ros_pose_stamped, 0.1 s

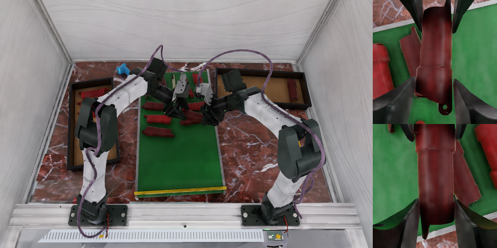R 341 -77 116, 16 72 -68, 96 -26 -5, 37. L 360 -3 128, -22 -86 -47, -97 24 2, 40. Camera -182 6 952, 51 -1 -86, 0 -100 1
right_pose: {position: {x: 0.3414, y: -0.0770, z: 0.1158}, orientation: {x: -0.734, y: -0.548, z: -0.303, w: 0.263}}
right_gripper: {position: 0.0367}
left_pose: {position: {x: 0.3601, y: -0.0032, z: 0.1284}, orientation: {x: 0.531, y: -0.672, z: 0.312, w: 0.411}}
left_gripper: {position: 0.0404}

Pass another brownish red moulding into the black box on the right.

right_pose: {position: {x: 0.3427, y: -0.0785, z: 0.1248}, orientation: {x: -0.736, y: -0.546, z: -0.303, w: 0.262}}
right_gripper: {position: 0.0164}
left_pose: {position: {x: 0.3599, y: -0.0033, z: 0.1286}, orientation: {x: 0.531, y: -0.672, z: 0.312, w: 0.412}}
left_gripper: {position: 0.0159}
